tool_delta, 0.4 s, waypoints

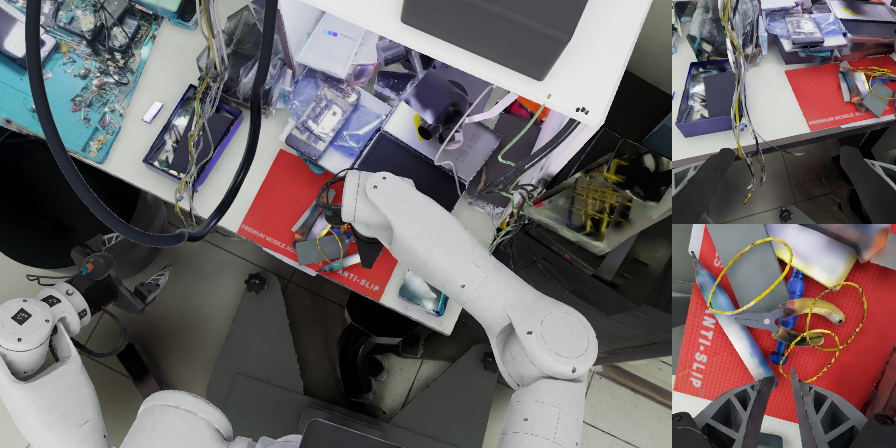R 59 1206 276, 0 100 1, 15 -1 99, 18. L -313 1108 231, 51 59 62, 77 -1 -63, 82. Camera 1261, 0 97 24, 100 0 0

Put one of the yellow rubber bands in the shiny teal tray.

R502499521500500501497
